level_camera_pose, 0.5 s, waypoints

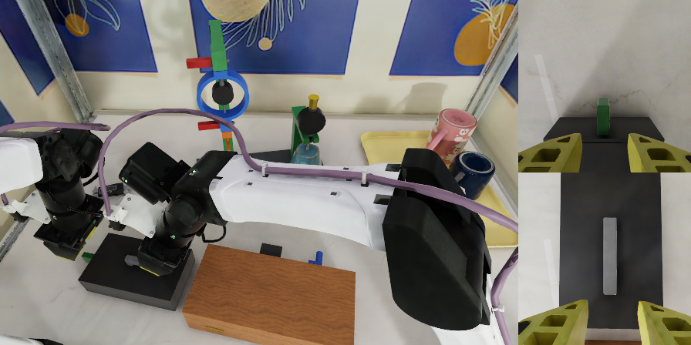R -181 500 298, -49 86 11, 22 0 97, 31. L -341 525 335, -24 97 6, 23 0 97, 29. Camera 606, -1 71 70, 100 1 0
R455625324451586511522500597031 L415631334476597506523500597029

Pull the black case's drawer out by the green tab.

R450633325450586511522500598030 L413640335475597507522499597028
